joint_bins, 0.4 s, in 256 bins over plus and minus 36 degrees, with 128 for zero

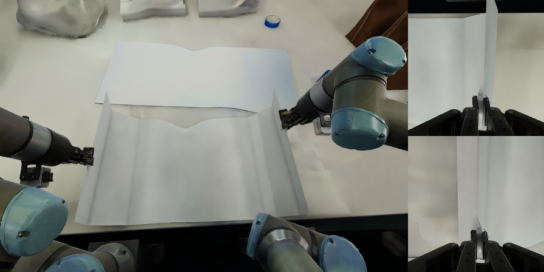R joints 67 -113 127 -110 -82 -21, 381 -279 217, 14 10 -99, 0 99 10, 9. L joints 72 -128 135 -107 -93 -18, 291 335 214, 13 -9 -99, 0 100 -9, 9. Camera 81 24 743, 46 -5 -89, -6 -100 3

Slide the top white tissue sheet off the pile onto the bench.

141 129 126 129 129 141 1 111 125 128 128 128 111 0
